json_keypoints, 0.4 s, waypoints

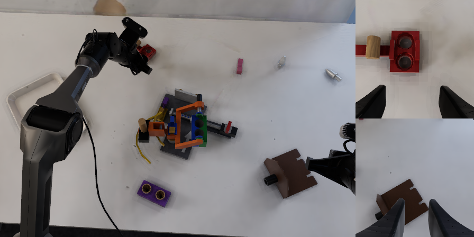R 224 -316 250, 61 -8 -79, -11 -99 2, 23. L 577 161 57, 43 -20 -88, -56 -82 -9, 55. Camera -1 -14 873, 43 4 -90, 6 -100 -2
{"right": {"points": [150.6, -306.1, 344.4, 226.6, -294.6, 249.8, 221.8, -337.7, 250.6]}, "left": {"points": [524.5, 185.3, 162.2, 555.7, 130.4, 53.5, 597.6, 192.0, 60.2]}}

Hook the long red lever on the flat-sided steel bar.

{"right": {"points": [150.4, -305.9, 344.4, 226.4, -295.0, 249.8, 221.7, -336.9, 250.6]}, "left": {"points": [530.6, 191.5, 166.3, 566.2, 136.3, 58.9, 607.9, 199.2, 67.3]}}
